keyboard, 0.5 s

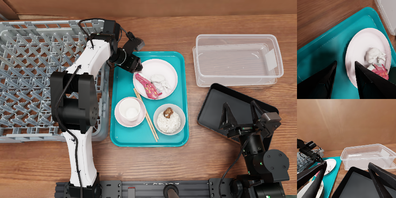R 260 585 184, -12 1 99, 97 21 12, 88. L -66 750 413, 52 84 12, 70 -35 -62, 40. Camera 788, -2 94 33, 100 2 0

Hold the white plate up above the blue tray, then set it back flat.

L> d7 f11 w2 x1
